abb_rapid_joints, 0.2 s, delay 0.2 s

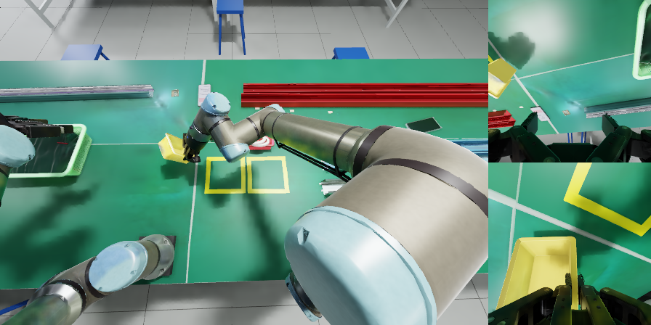R joints 122 -69 108 -140 -59 -78, 365 214 125, -14 52 -84, -92 -38 -8, 9. L joints 115 -111 123 -129 -116 35, 380 524 333, 55 -22 -80, 29 96 -6, 87. Camera 73 -7 771, 38 -2 -93, -3 -100 1
T_ROB_R: MoveAbsJ [121.6,-69.0,108.3,-140.5,-59.0,-78.0], vmax, fine, tool0;
T_ROB_R: g_MoveTo 9.4;
T_ROB_L: MoveAbsJ [114.8,-111.4,122.5,-128.5,-115.8,35.1], vmax, fine, tool0;
T_ROB_L: g_MoveTo 87.4;

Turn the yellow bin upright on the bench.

T_ROB_R: MoveAbsJ [130.0,-66.9,101.2,-134.0,-79.3,-75.1], vmax, fine, tool0;
T_ROB_R: g_MoveTo 0.0;
T_ROB_L: g_MoveTo 87.6;
